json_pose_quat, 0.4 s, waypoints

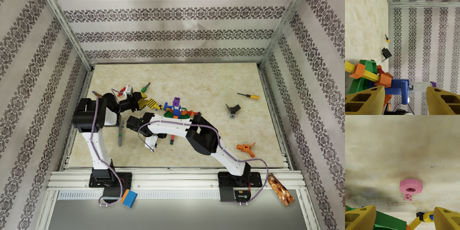R 255 84 50, 45 -16 -88, 30 95 -2, 58. L 381 151 139, 32 -95 0, 0 0 100, 43. Camera -173 -11 966, 49 2 -87, 0 -100 -2
{"right": {"position": [0.255, 0.084, 0.050], "rotation": [0.244, 0.142, 0.958, -0.049], "gripper": 0.058}, "left": {"position": [0.381, 0.151, 0.139], "rotation": [0.696, 0.699, 0.116, 0.115], "gripper": 0.043}}

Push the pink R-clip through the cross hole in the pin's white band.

{"right": {"position": [0.258, 0.090, 0.040], "rotation": [0.233, 0.150, 0.960, -0.034]}, "left": {"rotation": [0.697, 0.699, 0.115, 0.116], "gripper": 0.044}}
